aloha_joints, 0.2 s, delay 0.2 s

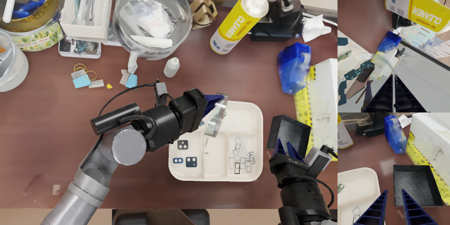R joints -7 -50 58 -134 32 87 1, 314 -255 82, 78 -27 -57, -33 -94 0, 30. L joints -25 31 -32 -87 108 31 49, 429 -40 141, 44 -86 -25, 55 4 84, 6. Camera 313 214 720, 13 -21 -97, -3 -98 20
[-0.430, 0.543, -0.564, -1.524, 1.893, 0.542, 0.862, 0.06, -0.116, -0.872, 1.008, -2.346, 0.557, 1.526, 0.024, 0.29]

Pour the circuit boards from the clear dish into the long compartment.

[-0.340, 0.479, -0.470, -1.486, 1.988, 0.570, 0.979, 0.00, -0.116, -0.872, 1.008, -2.346, 0.557, 1.526, 0.024, 0.30]
